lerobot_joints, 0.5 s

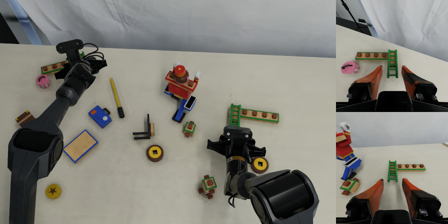R joints 17 115 -32 36 -48 -7, 396 -227 63, 86 -10 -50, -11 -99 1, 50. L joints -13 141 -110 40 31 -59, 620 278 66, 66 25 -71, 36 -93 0, 50. Camera -17 -42 989, 46 2 -89, 4 -100 0
{"right_j1.pos": 17.4, "right_j2.pos": 114.8, "right_j3.pos": -31.8, "right_j4.pos": 35.9, "right_j5.pos": -47.6, "right_j6.pos": -7.2, "right_grip.pos": 50, "left_j1.pos": -12.5, "left_j2.pos": 141.0, "left_j3.pos": -109.6, "left_j4.pos": 40.3, "left_j5.pos": 30.7, "left_j6.pos": -59.5, "left_grip.pos": 50}

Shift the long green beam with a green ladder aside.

{"right_j1.pos": 17.4, "right_j2.pos": 114.8, "right_j3.pos": -31.8, "right_j4.pos": 35.9, "right_j5.pos": -47.7, "right_j6.pos": -7.2, "right_grip.pos": 49, "left_j1.pos": -12.2, "left_j2.pos": 143.7, "left_j3.pos": -113.1, "left_j4.pos": 39.5, "left_j5.pos": 31.0, "left_j6.pos": -58.3, "left_grip.pos": 49}
